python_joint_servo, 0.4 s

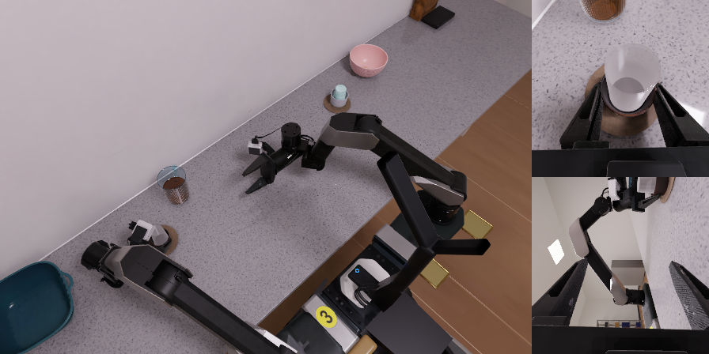R joints 30 145 -78 -71 57 85, 405 69 117, 4 100 0, -1 0 -100, 94. L joints 20 141 -98 30 -57 81, 473 354 28, 36 -74 -56, -91 -42 -2, 56. Camera -50 417 1024, 40 -37 -84, -67 -74 0
right.servo_j([0.531, 2.535, -1.355, -1.236, 0.998, 1.481])
right.gripper.move(0.094)
left.servo_j([0.343, 2.467, -1.705, 0.522, -0.999, 1.406])
left.gripper.move(0.056)

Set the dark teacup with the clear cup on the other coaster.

right.gripper.move(0.095)
left.servo_j([0.347, 2.479, -1.723, 0.546, -0.995, 1.409])
left.gripper.move(0.095)
